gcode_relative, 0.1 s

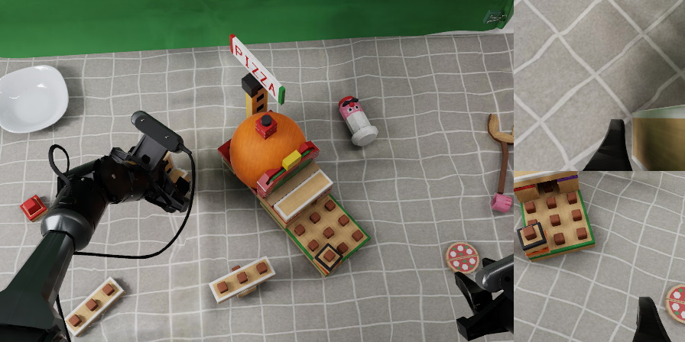R 242 -250 171, 66 25 -71, 35 -94 0, 35. L 459 155 37, 37 -33 -87, -66 -75 1, 59. Camera 94 41 929, 38 -3 -92, -7 -100 0

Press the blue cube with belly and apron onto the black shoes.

T1 G91 G1 X0.0 Y0.0 Z0.0 A0.0 B0.0 C0.0 S34.8
T2 G91 G1 X0.0 Y0.0 Z0.0 A0.0 B0.0 C0.0 S33.9
